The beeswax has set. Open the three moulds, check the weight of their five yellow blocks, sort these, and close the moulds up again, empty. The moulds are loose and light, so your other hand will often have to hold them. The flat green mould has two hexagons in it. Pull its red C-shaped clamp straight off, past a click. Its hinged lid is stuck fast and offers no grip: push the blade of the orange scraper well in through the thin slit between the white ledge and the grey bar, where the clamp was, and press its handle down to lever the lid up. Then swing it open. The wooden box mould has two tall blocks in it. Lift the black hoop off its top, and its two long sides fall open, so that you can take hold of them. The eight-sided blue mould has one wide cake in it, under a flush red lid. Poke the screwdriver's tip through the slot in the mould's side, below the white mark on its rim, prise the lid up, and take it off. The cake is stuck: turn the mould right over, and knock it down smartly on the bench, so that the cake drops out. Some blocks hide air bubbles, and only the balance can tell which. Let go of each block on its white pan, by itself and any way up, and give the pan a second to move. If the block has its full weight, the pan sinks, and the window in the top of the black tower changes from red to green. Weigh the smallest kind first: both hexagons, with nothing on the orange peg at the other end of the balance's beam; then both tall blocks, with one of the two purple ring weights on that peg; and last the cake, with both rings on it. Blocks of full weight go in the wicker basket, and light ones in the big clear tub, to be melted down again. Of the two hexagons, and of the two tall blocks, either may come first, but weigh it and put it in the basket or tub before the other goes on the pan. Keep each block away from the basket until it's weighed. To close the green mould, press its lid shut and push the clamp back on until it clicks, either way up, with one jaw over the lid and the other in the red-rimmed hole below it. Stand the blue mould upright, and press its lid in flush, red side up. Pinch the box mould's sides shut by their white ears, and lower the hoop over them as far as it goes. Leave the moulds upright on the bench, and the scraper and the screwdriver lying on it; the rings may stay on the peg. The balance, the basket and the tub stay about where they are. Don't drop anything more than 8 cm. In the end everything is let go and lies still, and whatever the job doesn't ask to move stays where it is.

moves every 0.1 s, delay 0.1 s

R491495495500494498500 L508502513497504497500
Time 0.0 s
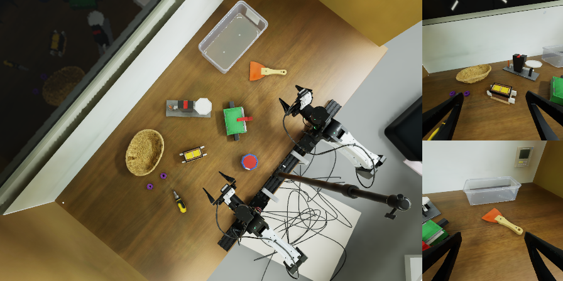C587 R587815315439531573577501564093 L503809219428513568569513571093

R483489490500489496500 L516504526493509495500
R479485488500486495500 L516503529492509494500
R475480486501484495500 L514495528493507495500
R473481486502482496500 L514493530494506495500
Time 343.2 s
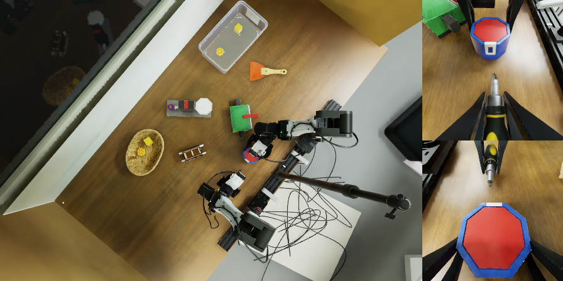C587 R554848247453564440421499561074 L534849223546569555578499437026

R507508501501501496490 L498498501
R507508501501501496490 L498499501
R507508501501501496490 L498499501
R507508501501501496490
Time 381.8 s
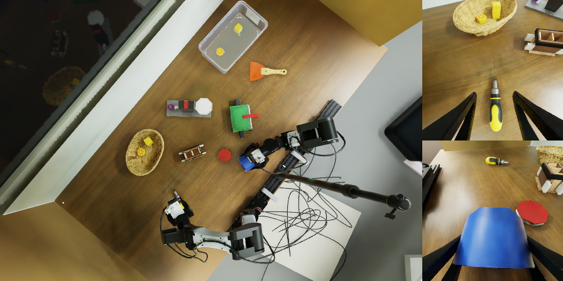C587 R547846236428547449442500581074 L463833192466574558586500551054

R498494499500499502490
R497487497499499504490
R495482497499499506490
R494479497499499507490
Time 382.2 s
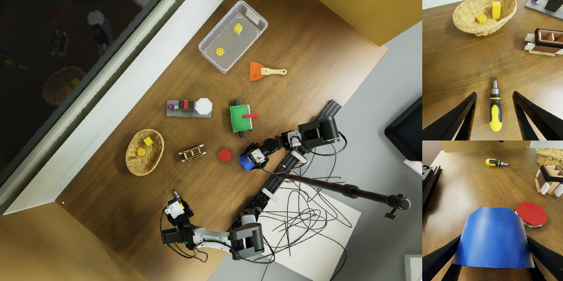C587 R546845236428547449442499581074 L463833192466574558586500551054

R496484497504499498490
R498487497509500489490
R491478496512500489490
R481468495512500494490
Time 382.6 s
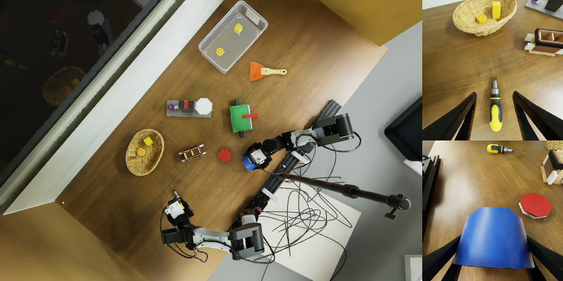C587 R550844236436560451441503581074 L463833192466574558586500551054

R481471497513500493490
R483476497514500491490
R483478497514500490490
R482480497514500490490
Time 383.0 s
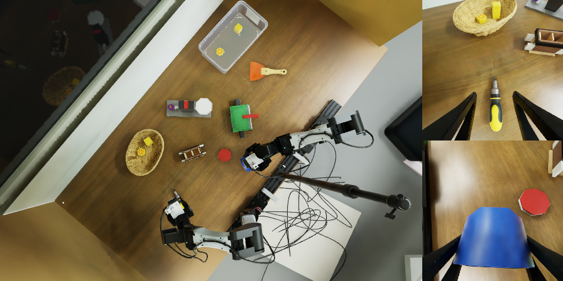C587 R549840236450578462442502581074 L463833192466574558586500551054

R482486497514500489490
R485494498515500487490
R487497498516500486490
R486496498515500485490
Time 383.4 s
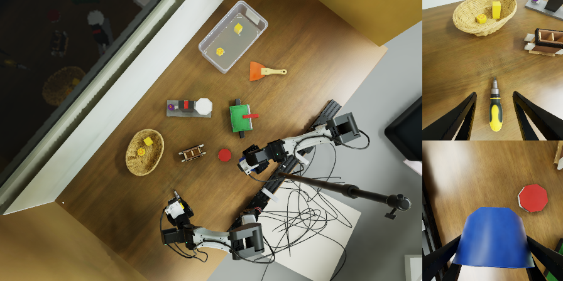C587 R548837236468591475442501581074 L463833192466574558586500551054

R485495498515500486490
R485496498515501486490
R487496498515501485490
R488497498515501485490
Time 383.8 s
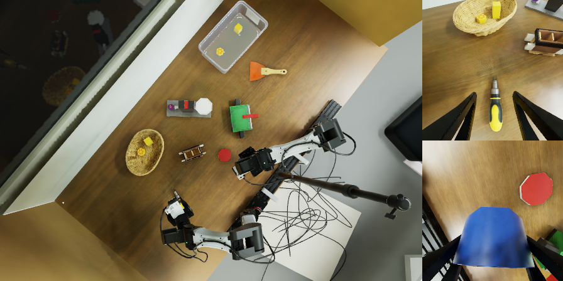C587 R547836236490599492441500581074 L463833192466574558586500551054

R488497498514501485490
R489498498515501484490
R489499498515501484490
R489501498515501484490
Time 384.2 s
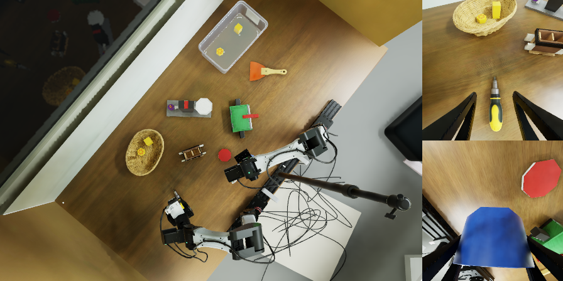C587 R546833235512599508442500581074 L463833192466574558586500551054

R490503497510500491490
R490505497506500498490
R495504499503500500490
R496503500
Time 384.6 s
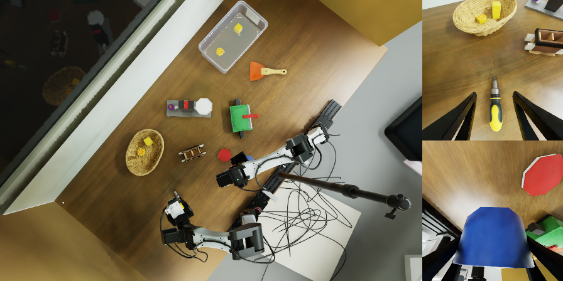C587 R544834235523596517442500582074 L463833192466574558586500551054

R497504500
R497504500
R498504500
R499503500
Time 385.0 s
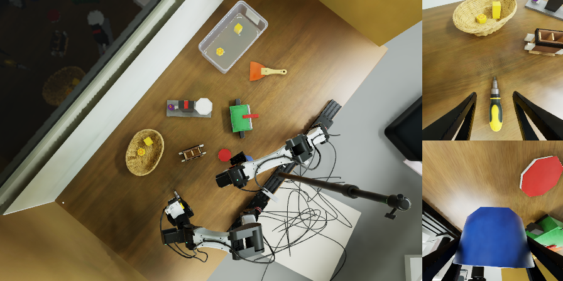C587 R543833235522596518442499582074 L463833192466574558586500551054

hold
hold
hold
hold
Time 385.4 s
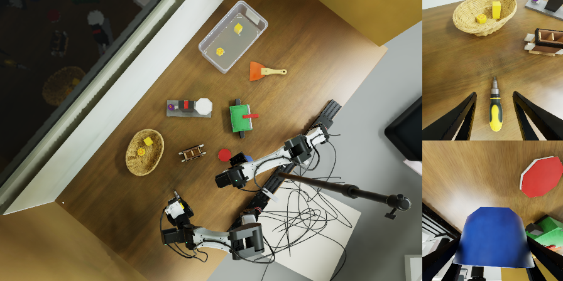C587 R543834235523595519442498581074 L463833192466574558586500551054

hold
R512543505506499487490
R524586510512499474490
R524578510511499476490
R517545507507500486490
R508515503502500496490
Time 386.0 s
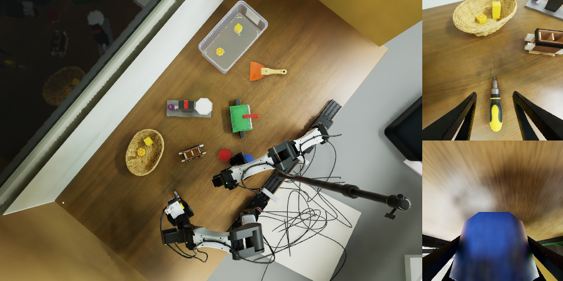C587 R547852237540587528441501581074 L463833192466574558586500551054

R507515502501500496490
R507515502501500496490
R507515502501500496490
R507515502501500496490
R507515503501500496490
R508514503501500495490
R508514503501500495490
R507515502501500496490
R507515502501500496490
R508515503501500496490
R502493500498500502490
R496472498495500508490
R491451495493500515490
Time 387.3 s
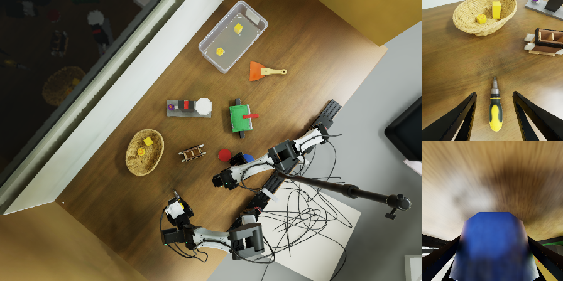C587 R547852237540587528441501581074 L463833192466574558586500551054

R484432492490500521490
R486440493491500518490
R492460496494500512490
R497480498497500505490
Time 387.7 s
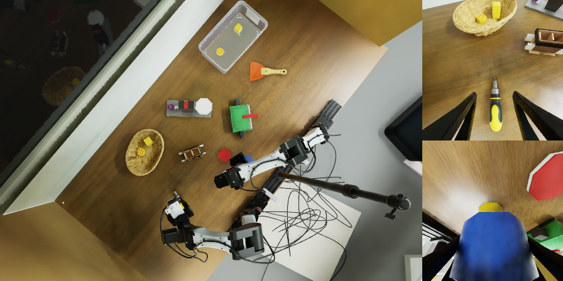C587 R544838235526594522441498581074 L463833192466574558586500551054

R498487499498500503490
R498487499498500503490
R498488499498500503490
R498488499498500503490
R498488499498500503490
R498489499498500503490
R498492499498500503490
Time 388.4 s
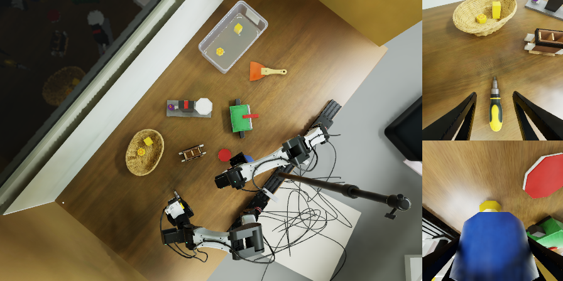C587 R543836235524595521441497581074 L463833192466574558586500551054

R500496499
hold
R501503500
R501503500
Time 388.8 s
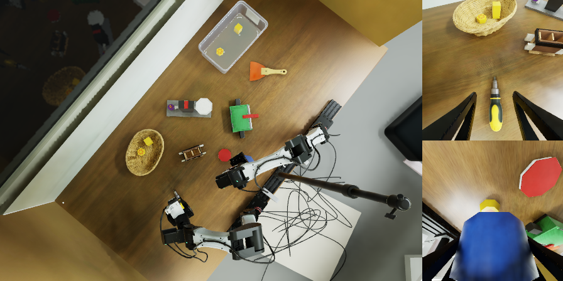C587 R543834235522596520441497581074 L463833192466574558586500551054

R501503500
R501503500
R501503500
R502503500
R502503501
R502502501
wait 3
R505503507494499505490
R510505513489497510490
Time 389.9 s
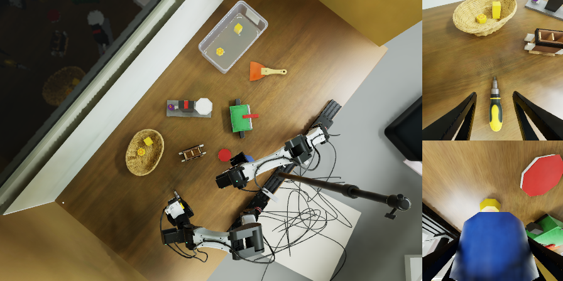C587 R543835235521596519441497581074 L463833192466574558586500551054

R517500517485495513490
R518496520484494514490
R518498518483493514490
R520502516483492512490
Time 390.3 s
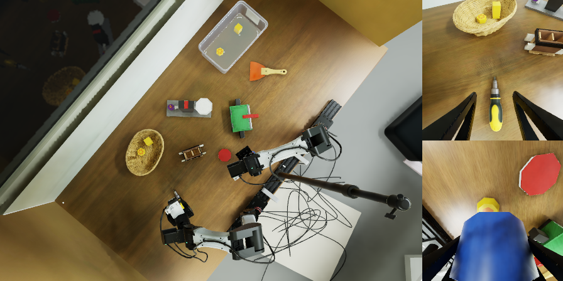C587 R548836240503600503439499579074 L463833192466574558586500551054

R521503515483492512490
R521502513483491512490
R520500512483491513490
R519499511482490514490
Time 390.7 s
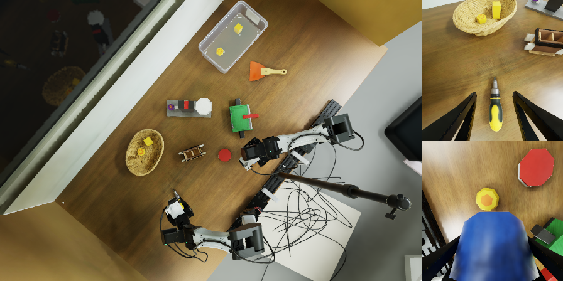C587 R554836247485598485434501575074 L463833192466574558586500551054

R519500510482490514490
R519500509481489514490
R517501508482488515490
R516501508482488516490
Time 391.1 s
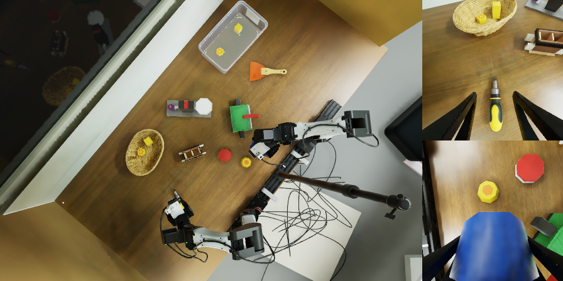C587 R561837254469589468430502571074 L463833192466574558586500551054

R514502507484487518490
R513502506484486520490
R513502506485485521490
R513502506485485522490
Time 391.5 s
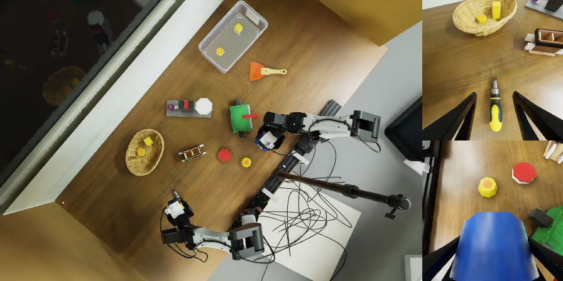C587 R565839260457579455426498567074 L463833192466574558586500551054

R513501505485484523490
R512502503484485522490
R509500499487487518490
R506499494489490513490
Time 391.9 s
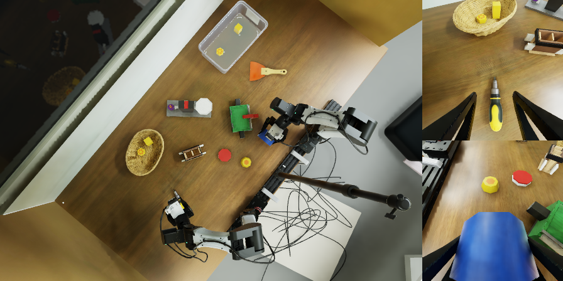C587 R570842266448562441421492561074 L463833192466574558586500551054

R505500491490492507490
R506504491489495502490
R505504493490497500490
R504503495490499499490
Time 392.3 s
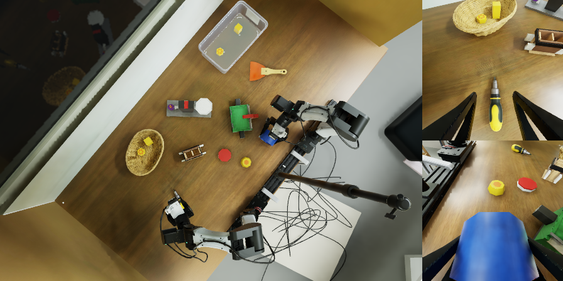C587 R572844265449555434417490555074 L463833192466574558586500551054

R504503495491500498490
R504504496490500498490
R504503496491500498490
R502501496492500499490
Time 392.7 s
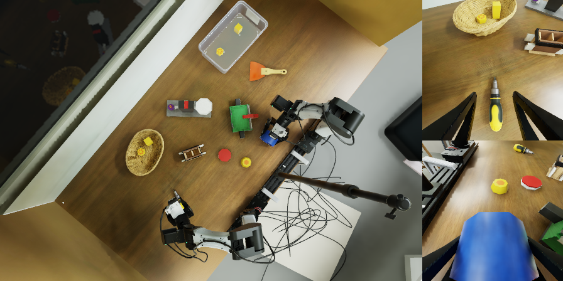C587 R574846265451553431417494555074 L463833192466574558586500551054

R501500497494500499490
R501500497494500498490
R501499498494501498490
R500499498495501498519
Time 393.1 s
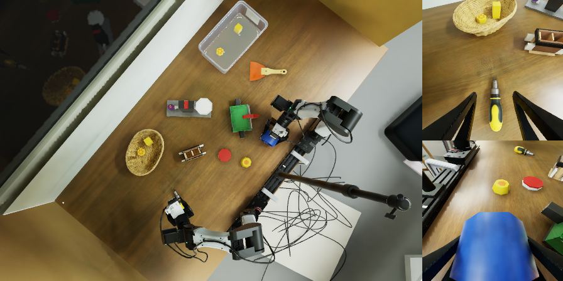C587 R574846264451552430416495554074 L463833192466574558586500551054

R500499499495501498519
R500499499496501499516
R498499501
R497499501
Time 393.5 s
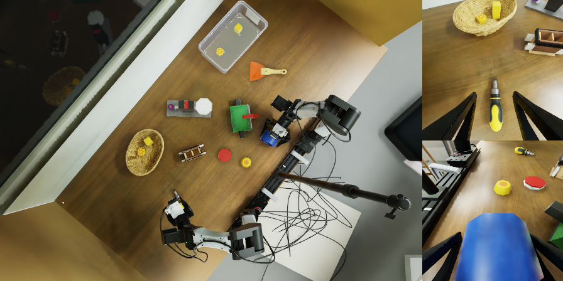C587 R575846263452550428416498555092 L463833192466574558586500551054

R498499502
R495496501508499497500
R492493500516497495500
R492493501522498492500
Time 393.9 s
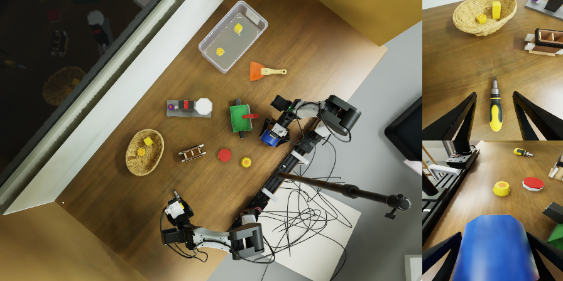C587 R574845263452551428416497554092 L463833192466574558586500551054

R494498504523501488500
R498504506523504484500
R499506508524506483500
R500506509525506484500
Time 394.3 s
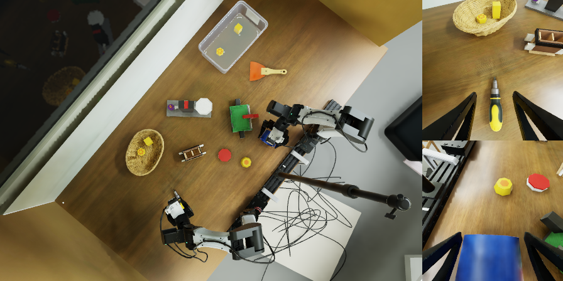C587 R572842262459566437413494550092 L463833192466574558586500551054

R499505510525506485500
R500507511525506484500
R501510511525506483500
R501509512526506483500
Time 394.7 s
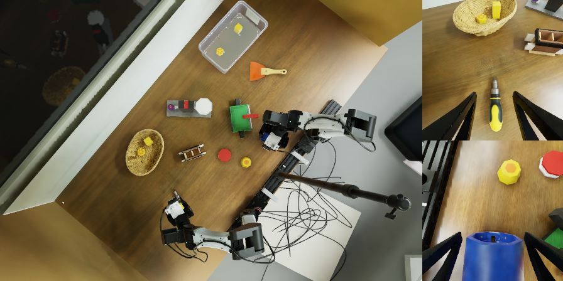C587 R572843260474585455413499549092 L463833192466574558586500551054

R501508512527506484500
R499505513527505486500
R498503514527505488500
R498503514527505489500
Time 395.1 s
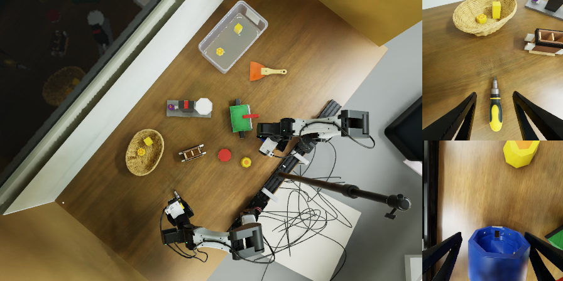C587 R573845260489596473413504549092 L463833192466574558586500551054

R497502513528504489500
R497501513528503490500
R496500513528503491500
R496500513528503491500
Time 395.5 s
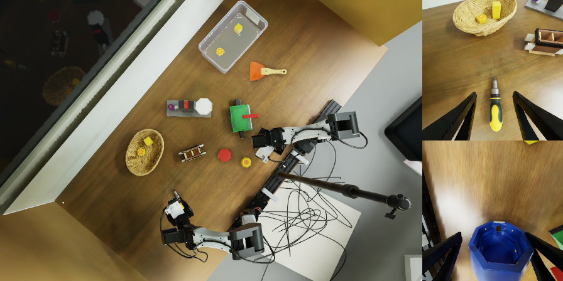C587 R574846260507600498414507551092 L463833192466574558586500551054

R495500513527502491500
R497500514524502493500
R498500515520501495500
R500500515518501496500
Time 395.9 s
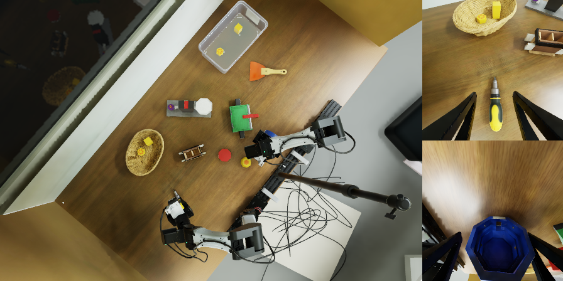C587 R574847261522596519416508554092 L463833192466574558586500551054

R501500513516500496500
R500500510513500497500
R498499509510499500500
R496498507508498501500
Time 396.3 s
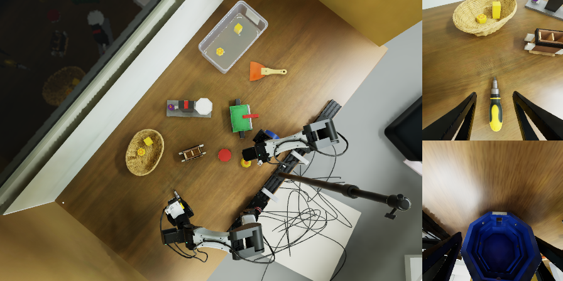C587 R576848263529591528418509557092 L463833192466574558586500551054

R497497506506498502500
R497498505506497502500
R497498505505497501500
R498498504504498501500
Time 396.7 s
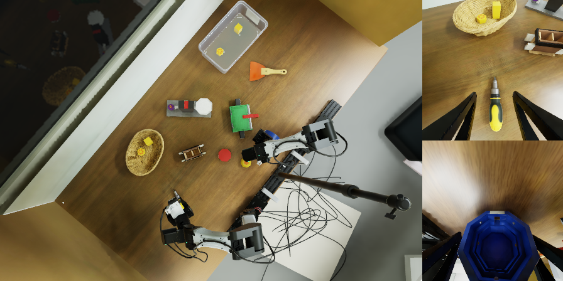C587 R575848264529590531418506557092 L463833192466574558586500551054

R498499503503499501500
R499500502
hold
hold
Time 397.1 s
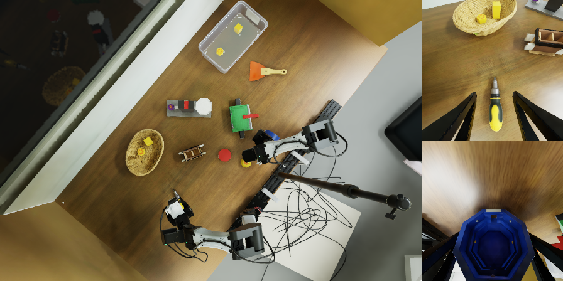C587 R575848265527590535417504556092 L463833192466574558586500551054

hold
hold
R500500499500500500460
R500500499500500500460
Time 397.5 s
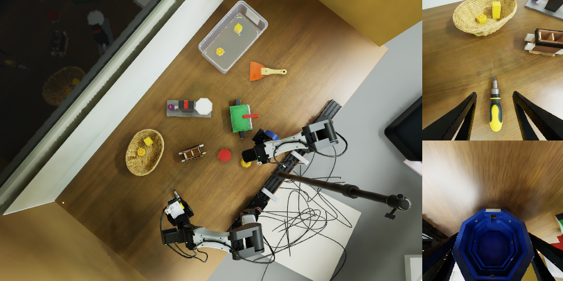C587 R575848265527590535417503556083 L463833192466574558586500551054

R500500500500500500460
R500500500499500500460
R500500500499500500460
R499491500499500502490
